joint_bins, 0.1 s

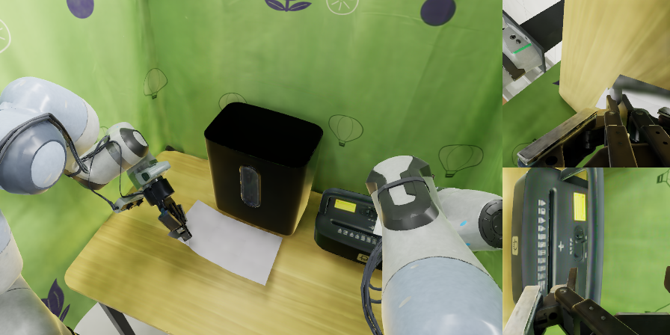R joints 4 -19 -7 -146 52 159 34, 553 -313 315, 63 30 -72, 74 4 67, 84. L joints -17 11 24 -136 -49 101 98, 375 174 135, -35 -74 -57, 71 18 -68, 8. Camera -84 -211 1001, 64 27 -72, 39 -92 0

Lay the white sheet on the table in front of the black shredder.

128 128 128 128 128 128 128 244 127 125 127 120 125 138 139 1
